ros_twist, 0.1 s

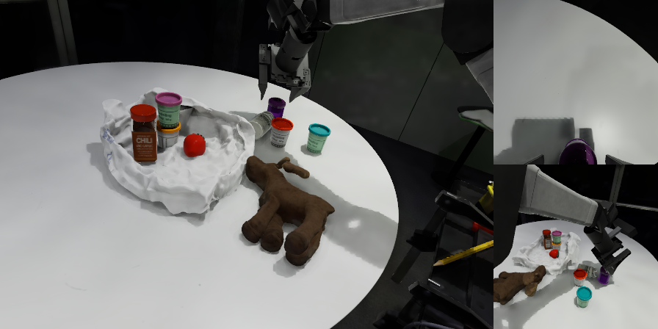R 563 -163 73, 46 -45 -77, -71 -70 -1, 71. Camera 201 482 360, 45 -69 -56, -78 -61 14

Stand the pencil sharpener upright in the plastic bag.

twist: {linear: {x: -0.004, y: -0.004, z: -0.021}, angular: {x: 0.00, y: 0.00, z: 0.00}}
gripper: {position: 0.072}
